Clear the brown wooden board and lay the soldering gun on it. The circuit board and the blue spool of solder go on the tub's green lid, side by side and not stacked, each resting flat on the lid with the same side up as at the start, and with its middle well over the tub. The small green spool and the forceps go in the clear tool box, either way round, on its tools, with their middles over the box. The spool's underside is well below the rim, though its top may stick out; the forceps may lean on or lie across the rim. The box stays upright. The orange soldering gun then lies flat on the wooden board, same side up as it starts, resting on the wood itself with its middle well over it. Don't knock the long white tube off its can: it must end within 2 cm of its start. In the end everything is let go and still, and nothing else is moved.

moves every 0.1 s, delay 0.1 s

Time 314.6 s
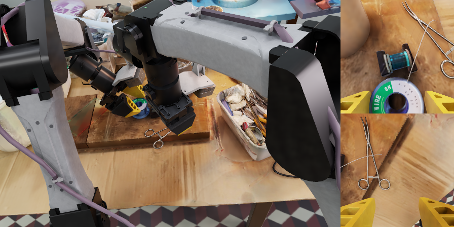C550 R484611342501600508554506416043 L461626371567573486488492401052

L498471512507500501490
L498477510508500501490
L498479509507501501490
L499479509507501501490
L499479509508501502490
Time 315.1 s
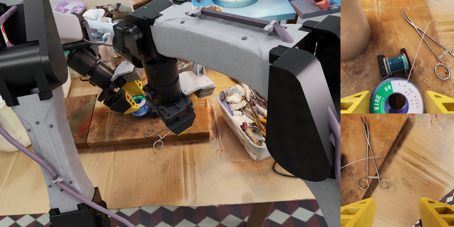C550 R484611342501600508554506416043 L461624372567573486488492401052

L499483507507501501490
L499486505506500501490
L499491503504500501490
L499496501
hold
